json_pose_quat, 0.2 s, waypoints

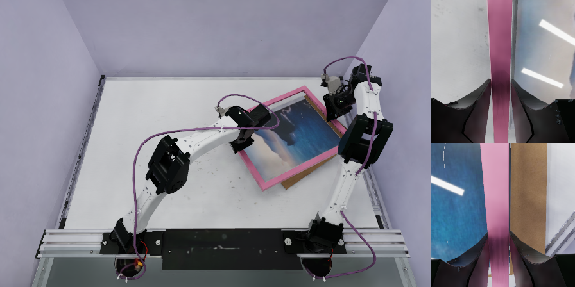R 483 -449 67, 33 20 -92, 46 -89 -3, 20. L 333 -64 79, 42 7 -90, 45 -88 14, 22. Camera -156 28 934, 51 0 -86, 0 -100 0
{"right": {"position": [0.483, -0.449, 0.067], "rotation": [0.060, -0.953, -0.231, -0.188], "gripper": 0.020}, "left": {"position": [0.333, -0.064, 0.079], "rotation": [0.021, 0.945, 0.243, 0.219], "gripper": 0.022}}

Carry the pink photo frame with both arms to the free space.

{"right": {"position": [0.463, -0.389, 0.087], "rotation": [0.057, -0.950, -0.231, -0.200], "gripper": 0.000}, "left": {"position": [0.344, 0.006, 0.089], "rotation": [0.025, 0.942, 0.249, 0.225], "gripper": 0.000}}
